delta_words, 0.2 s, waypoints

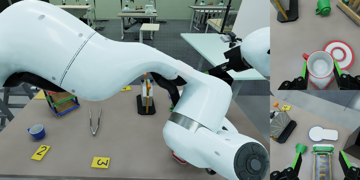R 351 330 625, -37 69 62, 86 1 51, 85. L 192 474 383, -1 70 72, 100 1 0, 55. Camera 563, 0 57 83, 100 -1 0

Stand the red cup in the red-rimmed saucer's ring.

R right 5 up 4 away 11 tipaway 2 cw 3 tipleft 1 open 1 L right 43 up 3 away 1 tipaway 7 cw 8 tipright 1 close 39
